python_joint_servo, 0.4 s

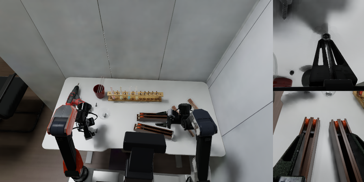R joints 6 122 -41 -39 74 -46, 329 -109 113, 4 97 -24, 100 -4 1, 64. L joints 2 108 -40 9 4 157, 276 353 25, 14 9 -99, -45 89 2, 4. Camera -92 4 1042, 56 3 -83, 8 -100 1
right.servo_j([0.098, 2.130, -0.723, -0.689, 1.290, -0.796])
right.gripper.move(0.064)
left.servo_j([0.038, 1.891, -0.696, 0.160, 0.065, 2.739])
left.gripper.move(0.004)

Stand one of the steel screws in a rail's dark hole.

right.gripper.move(0.065)
left.servo_j([-0.029, 1.908, -0.989, 0.547, -0.106, 2.516])
left.gripper.move(0.000)
